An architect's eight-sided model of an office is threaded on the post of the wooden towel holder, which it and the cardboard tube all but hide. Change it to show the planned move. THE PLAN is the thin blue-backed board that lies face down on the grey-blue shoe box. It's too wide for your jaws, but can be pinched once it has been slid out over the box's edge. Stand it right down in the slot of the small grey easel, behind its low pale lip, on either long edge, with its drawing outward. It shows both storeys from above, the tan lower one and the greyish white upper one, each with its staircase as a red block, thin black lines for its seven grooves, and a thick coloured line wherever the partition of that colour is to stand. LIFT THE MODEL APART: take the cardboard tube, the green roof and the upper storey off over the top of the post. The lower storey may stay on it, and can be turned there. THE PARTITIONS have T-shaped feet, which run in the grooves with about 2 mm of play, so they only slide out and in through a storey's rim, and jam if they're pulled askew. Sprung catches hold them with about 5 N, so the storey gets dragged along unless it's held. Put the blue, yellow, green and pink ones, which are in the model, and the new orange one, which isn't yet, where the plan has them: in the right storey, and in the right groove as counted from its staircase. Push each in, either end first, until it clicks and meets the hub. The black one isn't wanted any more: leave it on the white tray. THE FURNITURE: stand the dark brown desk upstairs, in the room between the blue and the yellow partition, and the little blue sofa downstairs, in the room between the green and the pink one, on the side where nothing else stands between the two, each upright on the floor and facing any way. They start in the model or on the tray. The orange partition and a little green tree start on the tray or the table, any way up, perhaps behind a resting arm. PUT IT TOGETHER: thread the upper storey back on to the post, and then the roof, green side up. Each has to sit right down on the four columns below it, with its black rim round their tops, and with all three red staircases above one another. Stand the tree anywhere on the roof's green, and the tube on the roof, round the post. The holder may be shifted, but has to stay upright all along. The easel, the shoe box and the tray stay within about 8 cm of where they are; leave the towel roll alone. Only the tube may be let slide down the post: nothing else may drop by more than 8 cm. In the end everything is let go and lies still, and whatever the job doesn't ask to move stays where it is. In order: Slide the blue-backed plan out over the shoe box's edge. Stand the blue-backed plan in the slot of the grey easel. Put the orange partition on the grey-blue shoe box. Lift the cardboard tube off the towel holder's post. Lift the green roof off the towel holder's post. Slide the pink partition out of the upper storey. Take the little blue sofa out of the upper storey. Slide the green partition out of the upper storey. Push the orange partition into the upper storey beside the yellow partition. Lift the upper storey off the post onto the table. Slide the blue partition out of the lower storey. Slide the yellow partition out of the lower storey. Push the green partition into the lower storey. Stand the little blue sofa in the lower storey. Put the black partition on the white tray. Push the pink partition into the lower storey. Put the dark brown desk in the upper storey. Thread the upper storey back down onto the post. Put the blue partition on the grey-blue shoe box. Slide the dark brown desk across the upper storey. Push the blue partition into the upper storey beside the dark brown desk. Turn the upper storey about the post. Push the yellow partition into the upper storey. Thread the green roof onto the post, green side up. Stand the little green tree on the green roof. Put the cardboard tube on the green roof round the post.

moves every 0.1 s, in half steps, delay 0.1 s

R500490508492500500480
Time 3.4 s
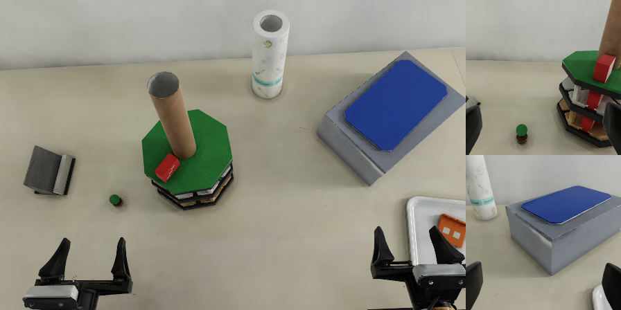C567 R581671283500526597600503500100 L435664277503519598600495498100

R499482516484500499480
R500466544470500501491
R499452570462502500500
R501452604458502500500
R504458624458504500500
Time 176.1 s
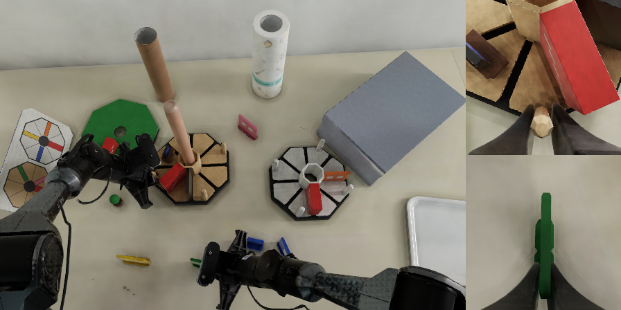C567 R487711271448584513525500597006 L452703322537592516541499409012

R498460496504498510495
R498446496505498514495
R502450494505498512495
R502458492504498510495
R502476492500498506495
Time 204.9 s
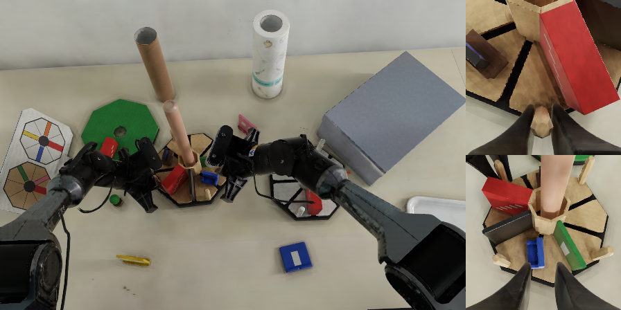C567 R493678321443579525537497593020 L455703318533592521556499417012

R505344478527498521500 L531500469502430498490
R503376480523498517500 L531500475502436498490
R501406482517498513500 L529498481502442498490
R498448490510498506500 L527498487502452500490
R496474494506498504500 L525496489502458498490
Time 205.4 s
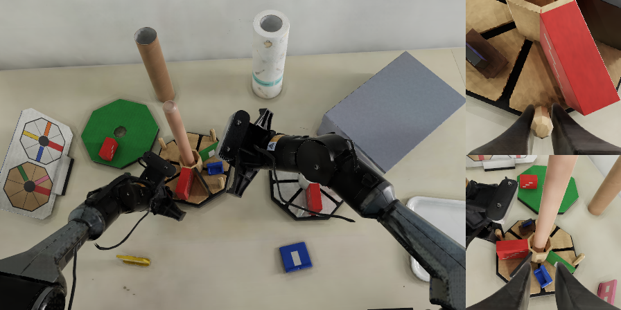C567 R494654319435567536538487592020 L462704312522592533585498448012

R496486496 L522496491502464498490
R496488496 L520498493502466498490
R496488496 L520498495502468500490
R496490496 L520498495502468500490
R496490496 L522498495502468498490
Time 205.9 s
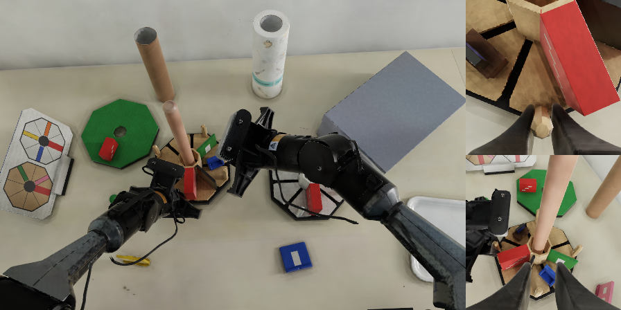C567 R494653319434566536538487592020 L466704309513592537595499470012

R496494498 L524498497502466498490
R496496498 L530498499502462498490
R498498498 L536496504502458500490
L532496505502464500490
L526496507502470500490
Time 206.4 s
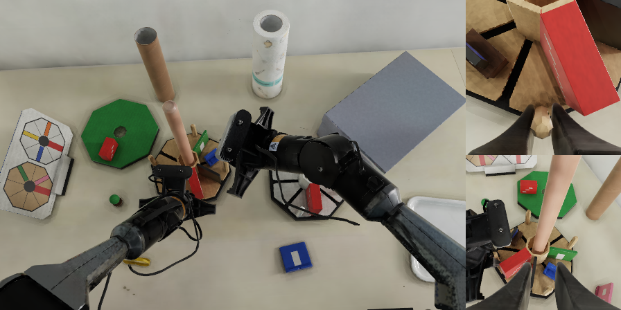C567 R494652319434566536537486592020 L471703308502592539600499497012

L518498509504484500514
L512498509504492500510
L508498508504500500507
L506498508
L508500506
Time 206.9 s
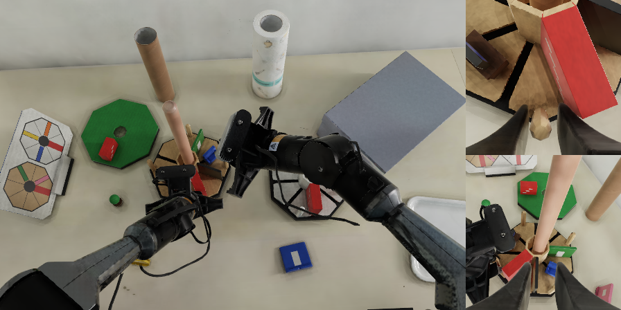C567 R493652319434566536537486592020 L472703308499592540600499505022

L506500506
L506494494
L505488484
L502476464
L496466448500504498500
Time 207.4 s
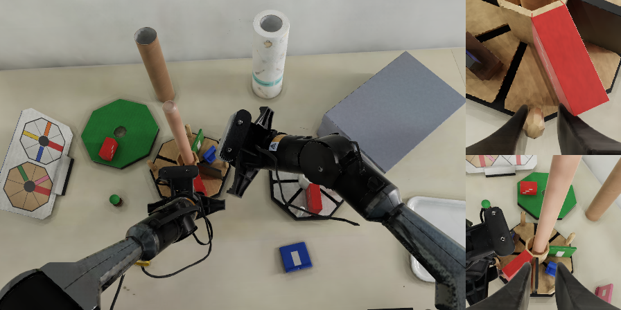C567 R493652319434566536537486592020 L474702307500591541600499502022

L480472455500514500505
L467482468498524500505
L459494486498534500500
L458496500500540498500
L462496506502538498500
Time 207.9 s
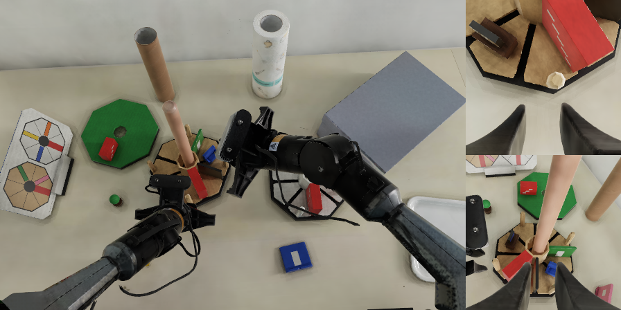C567 R493652319434566536537486592020 L468699301505592538599500486027

L468496509504536498500
L470494509504534496500
L471494511504532496500
L471494513504532498500
L471494515504530498500
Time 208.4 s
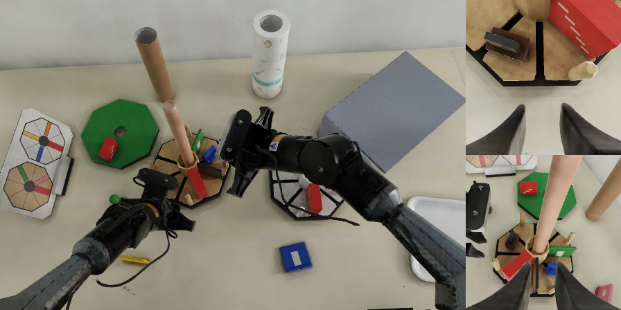C567 R493652319434566536537486592020 L461699303515592535592499462027

L467494517504534498500
L465494518504536498500
L463496526504544498500
L460498532502550500500
L456498544502562500500
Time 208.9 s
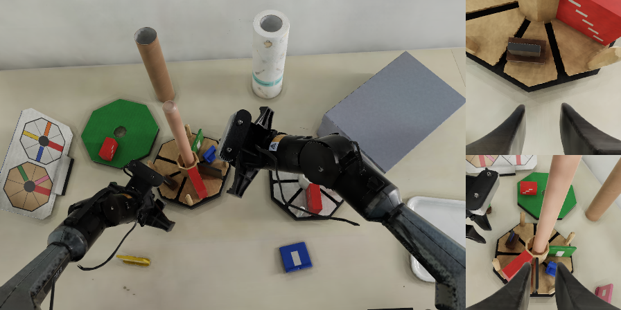C567 R493652319434566536537486592020 L453698307525592531578500438027

L454496552500570500500
L455496562500578498500
L459496568500582498500
L467496571500582498500
L473496569500582500500
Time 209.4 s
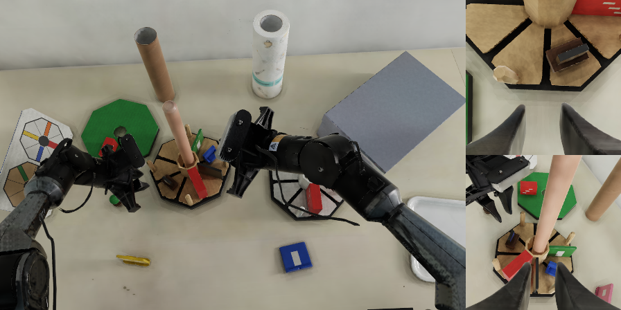C567 R494652319434566536537486592020 L445698322538592515537500407027

L484496553500568500500
L488498538500552500500
L493500516498530498500
L496500502498514498500
L498500496
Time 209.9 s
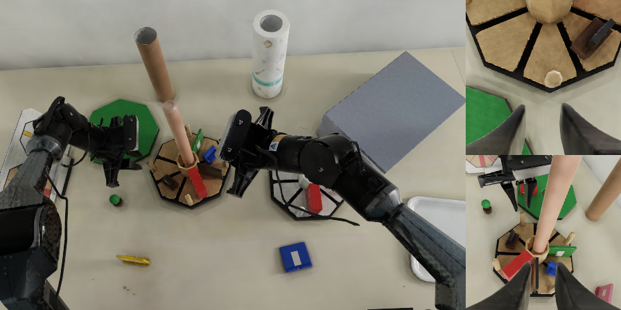C567 R494652319434566536537486592020 L443698331540592501504500400027

L498500496
L496500498
L496500498
hold
hold
hold
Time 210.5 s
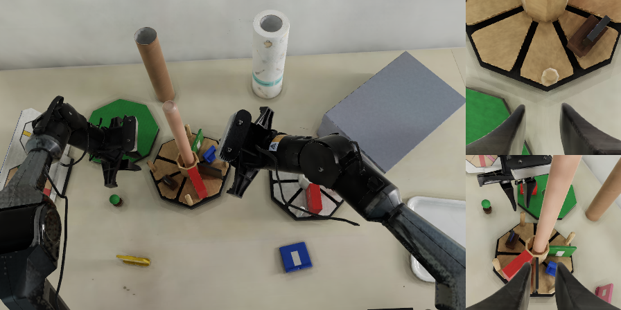C567 R494652319434566536537486592020 L442698330540591501503499400027

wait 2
L506504496
L512508493500496500500
L524514493
L534518494
R500516504496500496500 L544516498
R500532506494500494500 L550516500
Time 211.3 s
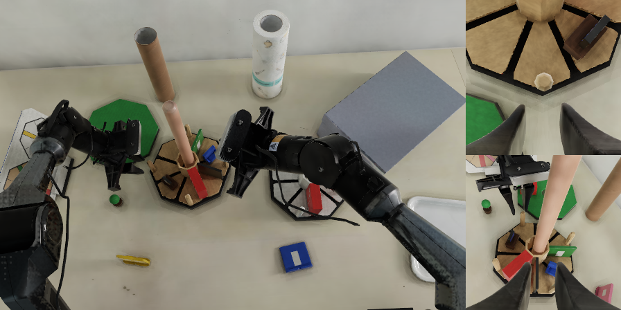C567 R494652319434566536537486592020 L445701329540592500503499400027

R499570512488500489500 L542514502
R501608518485500483500 L534512504
R505636518479500479500 L518506501500496500473
R509646516477498477500 L506502498500496500473
R515642513477498479500 L502502498500496500488
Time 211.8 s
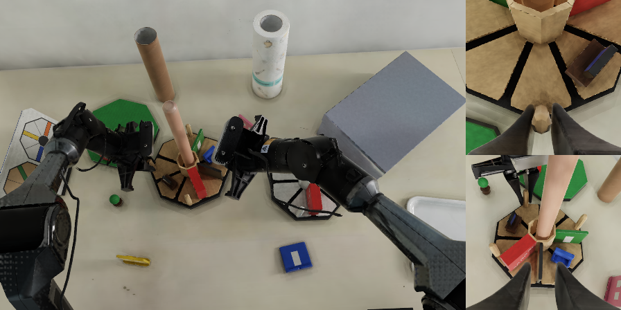C567 R493671320440575529535492593020 L450702329540592501503500400012

R520638511479500479500 L502502498500496500488
R520610507483500483500 L504504498500496500488
R518584505487502487500 L504504498
R514548505492502494500 L504504498
R510526506 L502506498
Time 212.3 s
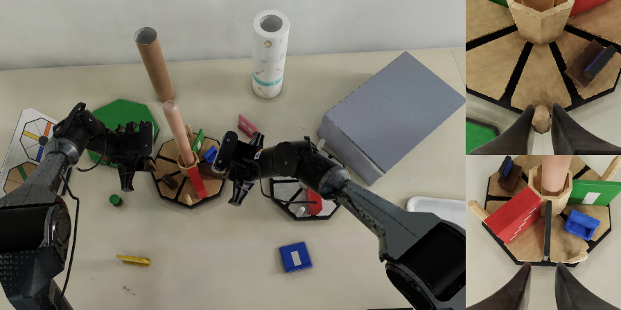C567 R495690320448583520534499594020 L450702329540592501504500400012

R508514506 L502506498
R508514506 L502504498
R508514506 L502504498
R508514506 L502504498
R506510504 L502504498
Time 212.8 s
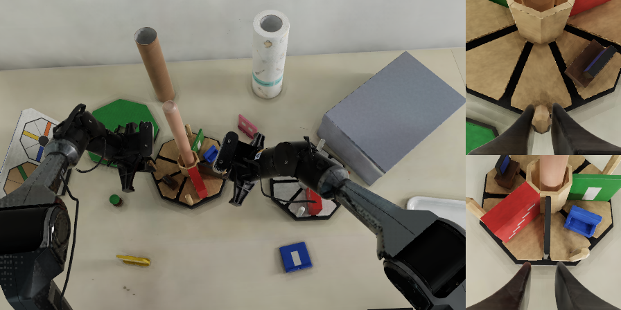C567 R496691321449584520534499594020 L450702329540591502505500400012

R504506502 L502504498
hold
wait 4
R494508502
R488516505500498498500
R475532511
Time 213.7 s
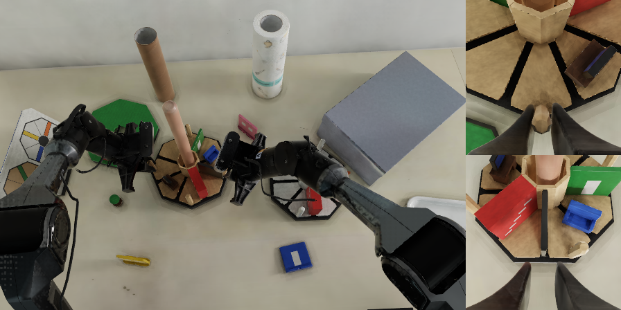C567 R497694321450584518535500594020 L450702329540592502505500400012

R463540516
R459542518
R455542514
R463528510
R470518509
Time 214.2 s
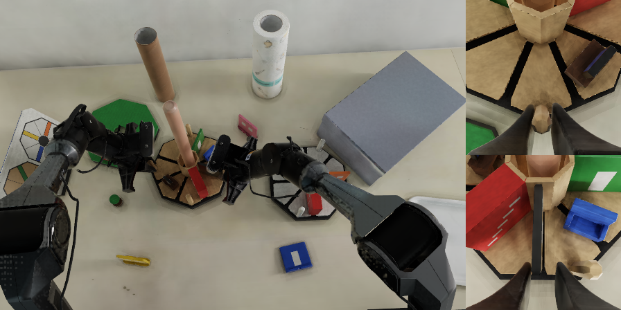C567 R492704324451585518535500594020 L450702329540592502505500400012

R480500505504498500480
R488488501504498500480
R492486502504500502495
R492486502504500502495
R496486500502500500495
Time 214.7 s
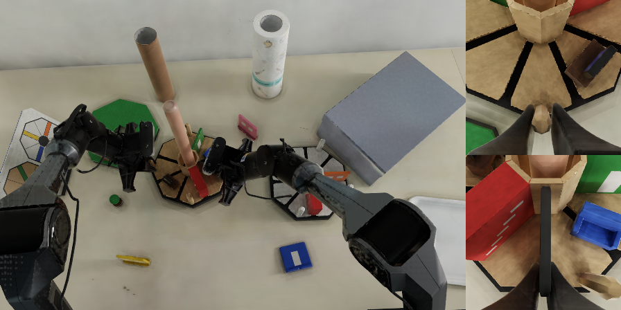C567 R490706324451585518534500594006 L450702329540592502506500400012

R500488496
R512492491498500496495
R523494483496498494495
R535494476496498494495
R549494472 L496500500
R561496473 L492500502
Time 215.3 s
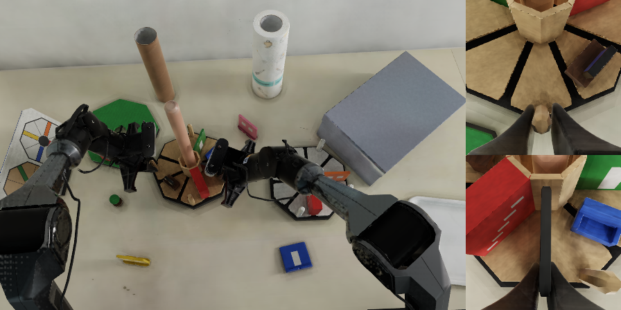C567 R494706322453586517535501594006 L451702329540592502504500400012

R563496473 L492500502
R561496477502498500495 L492500502
R559496481504498504495 L494500502
R547496488506498506495 L496502502
R534494496508498506495 L496502502
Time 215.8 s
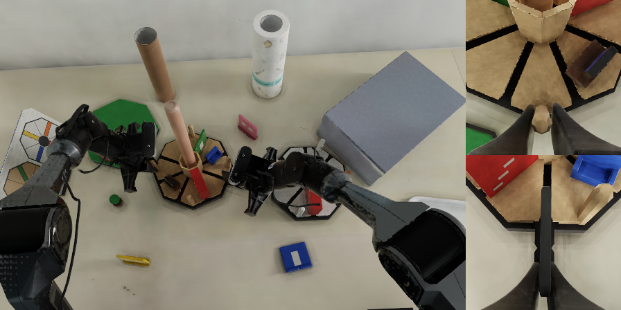C567 R507706318452586516534501594006 L451702329540591502504500400012

R518492499506500504495 L496500502
R506490500
R500488502
R500488502 L496500502
R500488502
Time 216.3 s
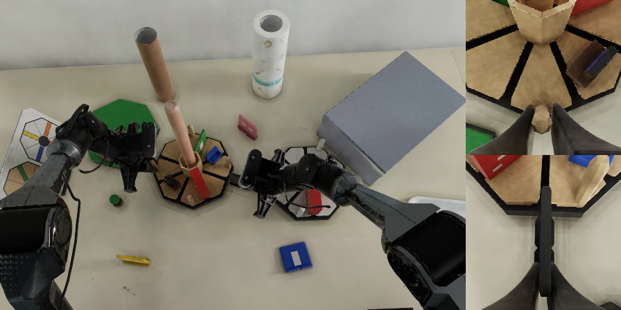C567 R509706317451585517534500594006 L451702329540591502504500400012

R500488502
R500490500
R500494500
hold
hold
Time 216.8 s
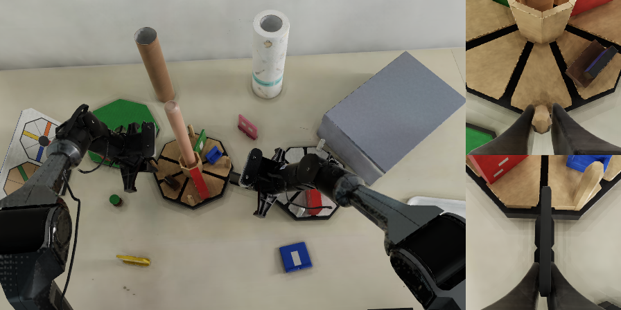C567 R509705318450585518534499594006 L451702329540591502505500400012

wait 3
R512492495502502500495
R524484491502504498495
R561462487508514496495
R589442486514520493495
R619432487523528489495
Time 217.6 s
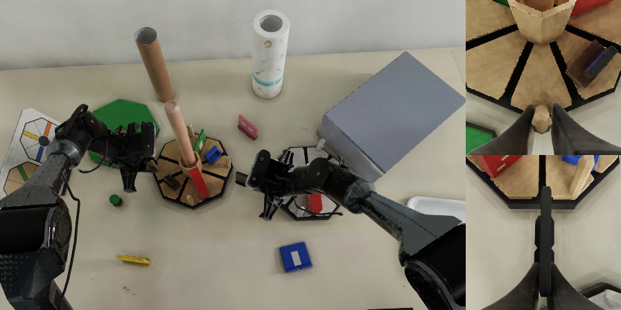C567 R517699315452584525540496592006 L451702329540591502505500400012

R635432490527534487495
R645440491531538487495
R651448491531542487495
R655458489533546487495
R655464487533548489495
